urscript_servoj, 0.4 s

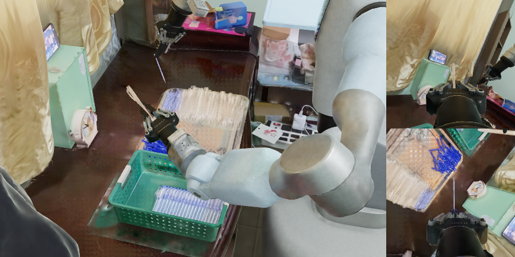R joints 53 54 -87 104 8 -28 -52, 555 -88 233, 44 7 -90, 69 61 39, 2. L joints 3 -17 66 -102 -95 -34 22, 522 168 240, 73 -68 4, -65 -66 38, 9. Camera 183 1083 954, 17 -76 -63, -98 -22 0
servoj([0.9288, 0.9466, -1.5121, 1.8136, 0.1391, -0.4884, -0.9035]) # right
rq_move(250) # right
servoj([0.0590, -0.2972, 1.1489, -1.7822, -1.6571, -0.5917, 0.3849]) # left
rq_move(233) # left

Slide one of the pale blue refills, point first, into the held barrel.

servoj([0.9805, 0.9538, -1.5259, 1.8844, -0.0112, -0.3678, -0.8143]) # right
rq_move(255) # right
rq_move(255) # left
